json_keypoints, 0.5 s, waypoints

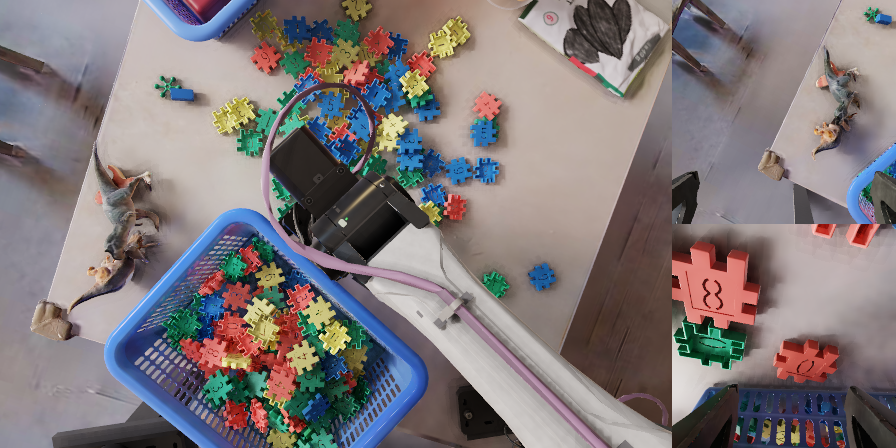R 296 -18 42, -19 28 -94, -78 -63 -3, 54. L 270 352 314, 48 1 -88, -1 -100 -1, 90. Camera 350 -29 550, -7 -5 -100, -12 -99 6
{"right": {"points": [318.6, -51.4, 154.6, 324.1, 4.8, 42.5, 267.0, -41.6, 40.6]}, "left": {"points": [213.4, 351.1, 419.4, 270.2, 297.2, 313.2, 270.8, 406.8, 314.5]}}

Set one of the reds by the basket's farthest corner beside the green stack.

{"right": {"points": [313.0, -46.4, 130.6, 314.0, 7.6, 17.1, 256.4, -40.3, 18.5]}, "left": {"points": [213.4, 351.1, 419.4, 270.2, 297.1, 313.3, 270.9, 406.7, 314.6]}}
